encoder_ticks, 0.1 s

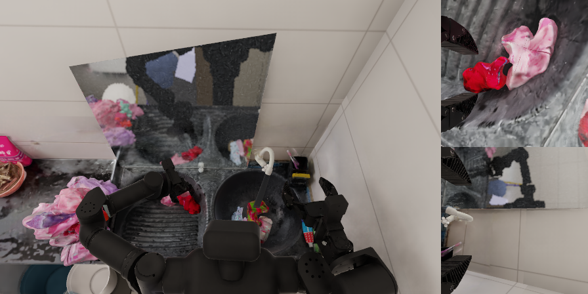R joints -90 -160 12 -158 -168 32 -8, 268 -232 481, 95 12 -28, 13 -99 1, 105. L joints 105 120 87 -110 160 10 68, 406 198 -15, 6 -9 -99, 44 -89 11, 64. Camera -102 47 1264, 53 -2 -85, -1 -100 2
1025,227,2185,247,135,2415,1954,105,3241,3419,3034,800,3865,2165,2824,64

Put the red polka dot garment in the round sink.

1025,227,2185,247,135,2415,1954,105,3250,3433,3027,818,3854,2157,2810,76
